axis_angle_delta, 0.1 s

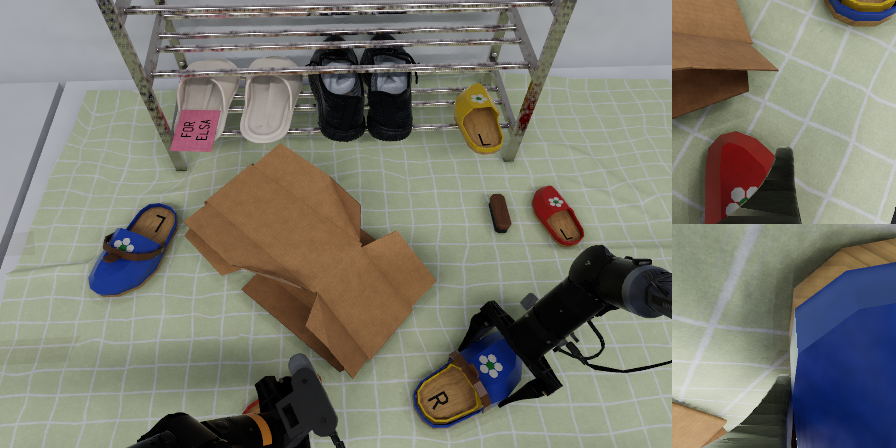R 222 -178 25, -30 55 -78, -89 -46 2, 87. L 143 63 83, 25 -55 -80, -90 -43 1, 76. Camera 6 50 777, 54 -2 -84, -3 -100 0

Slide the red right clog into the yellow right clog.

right position: 0.1 -0.1 -0.3; rotation: -0.97 0.17 -0.17 0.9; gripper: 4.6
left position: 0.4 3.8 -0.2; rotation: 0.79 0.52 0.32 3.0; gripper: 7.6
